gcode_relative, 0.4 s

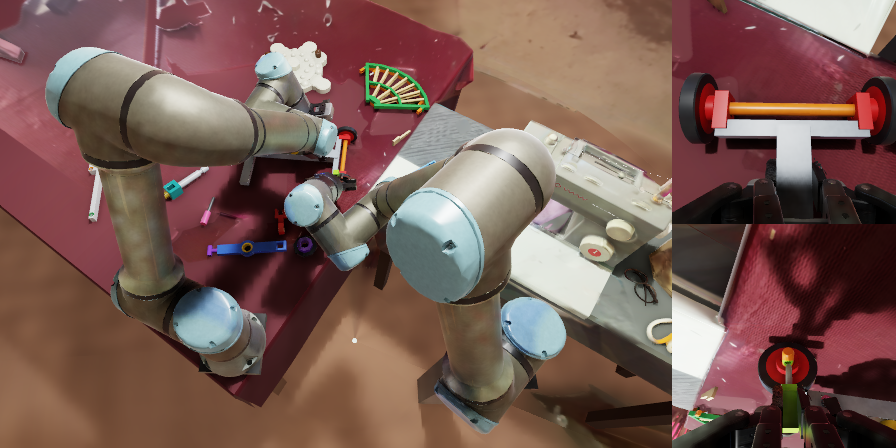R 411 73 81, 69 -17 -70, 8 98 -15, 14. L 525 117 40, -4 -34 -94, -100 8 2, 29. Camera -198 44 975, 47 3 -88, 3 -100 -1

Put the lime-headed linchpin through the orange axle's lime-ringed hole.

T1 G91 G1 X-0.1 Y-0.3 Z-4.5 A0.0 B0.0 C0.0 S0.1
T2 G91 G1 X0.0 Y0.0 Z0.0 A0.0 B0.0 C0.0 S0.4
